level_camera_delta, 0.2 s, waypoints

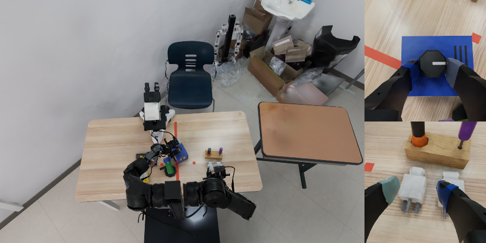R 172 1311 428, -14 50 85, 99 1 15, 47. L -46 1285 541, 62 72 31, 44 0 -90, 30. Camera 1380, -2 86 50, 100 2 0

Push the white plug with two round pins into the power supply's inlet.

R528498493498504499501 L500500500500500500470
